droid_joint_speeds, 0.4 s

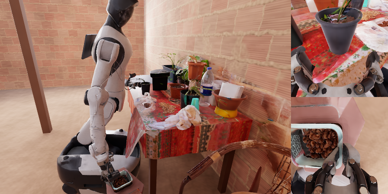R joints -97 -67 110 -21 -39 -16 6, 18 -537 -296, 29 -23 -93, -83 -54 -12, 7. L joints 139 -64 -103 -89 90 -29 57, 171 340 71, 87 -48 -11, -48 -87 0, 120. Camera 224 -1278 549, 1 94 -34, 100 -1 0

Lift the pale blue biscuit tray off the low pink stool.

[-0.14, -0.01, 0.06, -0.19, 0.09, -0.07, 0.10, 1.00, 0.00, 0.00, 0.00, 0.00, 0.00, 0.00, 0.00, 0.00]
